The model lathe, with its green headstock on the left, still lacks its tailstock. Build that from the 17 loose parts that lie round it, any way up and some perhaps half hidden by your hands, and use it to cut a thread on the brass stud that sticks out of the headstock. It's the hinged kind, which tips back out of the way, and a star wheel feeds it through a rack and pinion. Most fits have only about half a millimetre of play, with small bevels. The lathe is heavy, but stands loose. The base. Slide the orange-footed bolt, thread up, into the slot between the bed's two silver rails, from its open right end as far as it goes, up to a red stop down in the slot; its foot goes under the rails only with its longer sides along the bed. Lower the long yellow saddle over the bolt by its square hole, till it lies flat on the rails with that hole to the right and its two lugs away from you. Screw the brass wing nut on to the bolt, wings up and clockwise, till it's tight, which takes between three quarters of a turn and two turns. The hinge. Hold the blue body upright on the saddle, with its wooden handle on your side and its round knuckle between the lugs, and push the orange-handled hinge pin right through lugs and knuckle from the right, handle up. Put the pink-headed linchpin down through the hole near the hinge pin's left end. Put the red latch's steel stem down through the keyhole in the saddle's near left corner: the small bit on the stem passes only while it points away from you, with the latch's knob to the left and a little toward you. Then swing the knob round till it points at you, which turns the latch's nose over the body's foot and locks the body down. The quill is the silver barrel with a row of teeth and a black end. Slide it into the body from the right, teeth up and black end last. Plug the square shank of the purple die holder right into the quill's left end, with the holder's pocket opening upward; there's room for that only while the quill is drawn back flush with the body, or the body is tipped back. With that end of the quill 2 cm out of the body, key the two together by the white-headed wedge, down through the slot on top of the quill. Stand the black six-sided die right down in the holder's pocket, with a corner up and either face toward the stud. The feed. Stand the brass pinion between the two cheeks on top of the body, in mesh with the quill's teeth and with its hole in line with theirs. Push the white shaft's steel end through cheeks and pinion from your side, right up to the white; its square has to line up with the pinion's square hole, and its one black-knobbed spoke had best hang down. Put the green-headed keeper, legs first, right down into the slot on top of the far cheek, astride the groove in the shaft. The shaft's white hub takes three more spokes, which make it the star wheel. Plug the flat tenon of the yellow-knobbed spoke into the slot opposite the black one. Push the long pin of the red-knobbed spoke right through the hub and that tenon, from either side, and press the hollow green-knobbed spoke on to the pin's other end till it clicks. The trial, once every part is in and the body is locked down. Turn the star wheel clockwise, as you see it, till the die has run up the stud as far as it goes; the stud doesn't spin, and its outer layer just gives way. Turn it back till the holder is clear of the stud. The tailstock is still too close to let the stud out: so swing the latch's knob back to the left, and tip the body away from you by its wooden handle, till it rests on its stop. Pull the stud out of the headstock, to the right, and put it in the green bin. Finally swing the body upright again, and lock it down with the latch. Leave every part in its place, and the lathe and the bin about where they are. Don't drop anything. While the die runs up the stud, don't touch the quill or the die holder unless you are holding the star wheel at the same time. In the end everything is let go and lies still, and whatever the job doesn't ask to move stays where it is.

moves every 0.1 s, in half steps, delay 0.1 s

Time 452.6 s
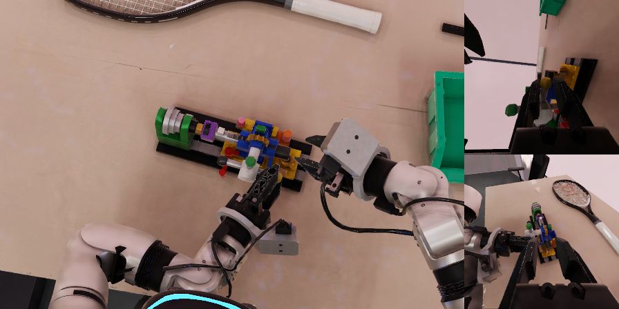C574 R525689305428553545551497586028e571661241 L520713304557519580507596472020e458698273

L496518499502500520500
L494520499500500520500
L496520499499500515500
L495518497496500509500
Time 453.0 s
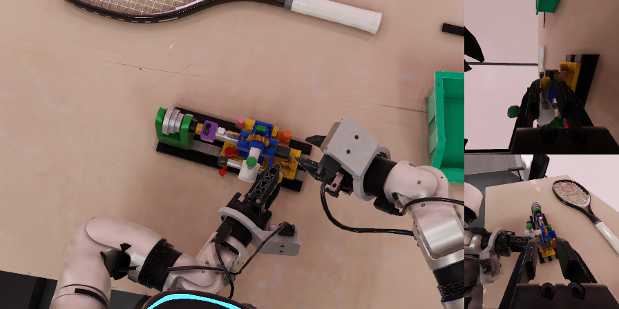C574 R525689305428553545551497586028e571661241 L520713304556520581500597475020e459697274

L495518497495500507500
L500500500500500500500
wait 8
L500498498493500487500
L500494498487500474500
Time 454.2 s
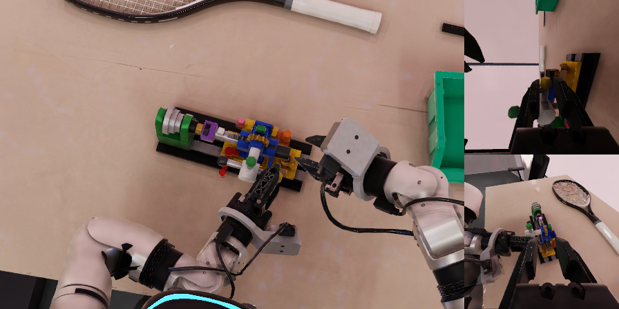C574 R525689305428553545551497586028e571661241 L520713304555520581500597476020e459697274

L501490496482500463500
L501486496482500461500
L502480498484500462500
L504476499489500464500
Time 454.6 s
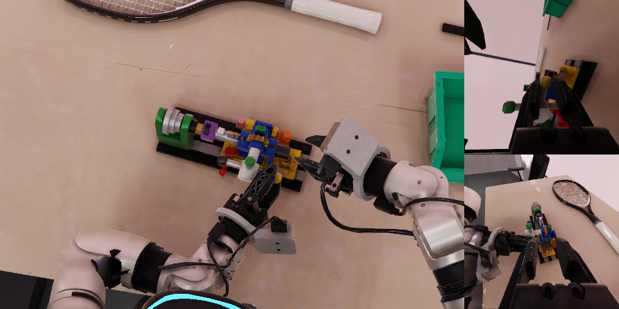C574 R525689305428553545551497586028e571661241 L519712303558517579521591465020e455700270

L504474501491500467500
L502470502494502469500
L500468502495502466500
L500464502497500466500
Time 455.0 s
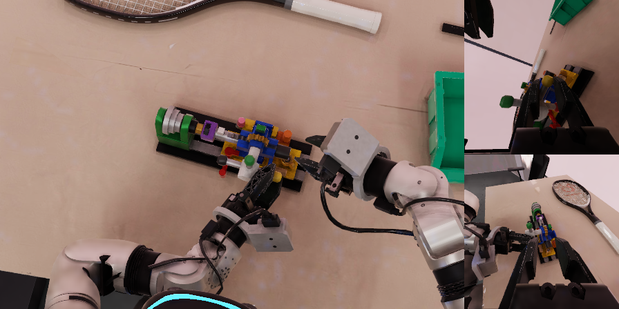C574 R525689305428553545551497586028e571661241 L519711303560515579533585459020e452702267

L500464502497500464500
L498464502497500464500
L496466501497500466500
L496466503497500466500
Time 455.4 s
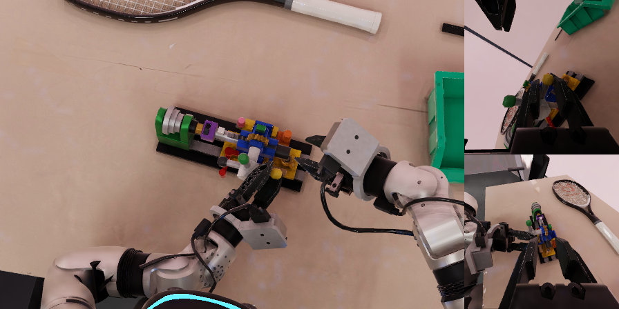C574 R525689305428553545551497586028e571661241 L518708304562507578549575455020e449704264

L495466503497500464500
L493468504495500466500
L491472504495500466500
L489472506495500466500
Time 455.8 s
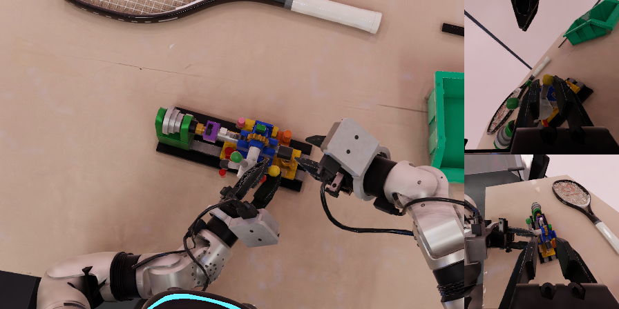C574 R525689305428553545551497586028e571661241 L518706304562501578559565452020e447705261

L489472506495498466500
L487474505495498466500
L487476505495498464500
L487476505495500466500
